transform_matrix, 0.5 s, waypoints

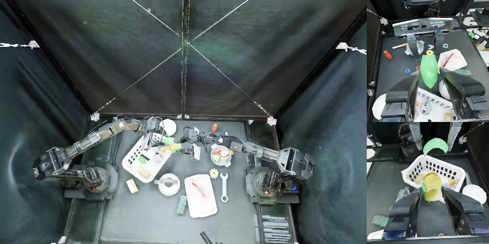R 121 21 291, 0 88 -48, 100 -1 -3, 35. L 128 71 351, -11 -85 -52, -99 11 4, 33. Camera -228 1 1248, 45 0 -89, 2 -100 1
right matrix: 0.031 1.000 -0.003 0.121 0.481 -0.012 0.877 0.021 0.876 -0.029 -0.481 0.291; gripper: 0.035
left matrix: -0.029 -0.993 -0.114 0.128 -0.522 0.112 -0.845 0.071 0.852 0.035 -0.522 0.351; gripper: 0.033

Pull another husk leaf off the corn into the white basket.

right matrix: 0.040 0.999 -0.003 0.121 0.494 -0.017 0.869 0.020 0.869 -0.036 -0.494 0.283; gripper: 0.000
left matrix: -0.024 -0.994 -0.105 0.133 -0.513 0.102 -0.853 0.072 0.858 0.034 -0.512 0.356; gripper: 0.023
